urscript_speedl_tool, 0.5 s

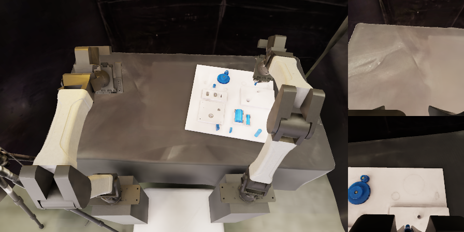R 353 718 594, 12 81 57, 98 -1 -20, 10. L -241 609 476, -1 69 72, 100 0 2, 73. Camera 821, -1 86 51, 100 1 0

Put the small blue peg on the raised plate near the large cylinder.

speedl(in_tool([-0.067, -0.099, -0.037, 0.06, -0.06, -0.20]), a=5) # right
rq_move(255) # right
speedl(in_tool([0.000, 0.000, 0.000, 0.00, 0.00, 0.00]), a=5) # left
rq_move(3) # left
